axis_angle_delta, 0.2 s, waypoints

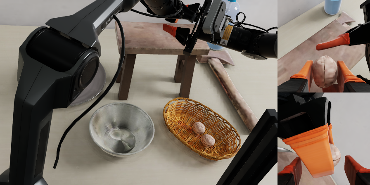R 419 -23 274, 48 88 -1, 78 -42 46, 58. L 418 -14 286, 54 -48 -69, -64 -77 3, 31. Camera -263 201 704, 68 -18 -71, -11 -98 14

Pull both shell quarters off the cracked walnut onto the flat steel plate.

right position: 0.4 0.0 0.0; rotation: -0.56 -0.38 -0.74 1.0; gripper: 5.8
left position: 0.0 0.0 0.0; rotation: 0.05 -0.98 0.17 0.1; gripper: 2.5
